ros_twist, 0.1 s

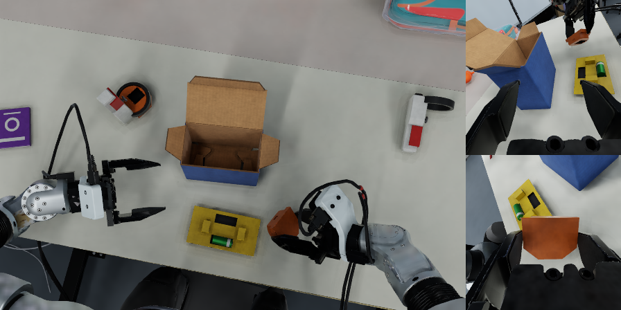R 230 -85 57, -1 81 -58, 81 -33 -48, 56. L 226 132 98, 41 -90 -14, -87 -34 -35, 63. Camera 115 -26 899, 24 7 -97, 28 -96 0

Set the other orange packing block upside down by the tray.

right_twist: {linear: {x: -0.029, y: 0.114, z: 0.031}, angular: {x: 0.58, y: 0.30, z: -0.16}}
right_gripper: {position: 0.044}
left_twist: {linear: {x: -0.063, y: -0.115, z: 0.046}, angular: {x: 0.16, y: -0.25, z: -0.55}}
left_gripper: {position: 0.063}
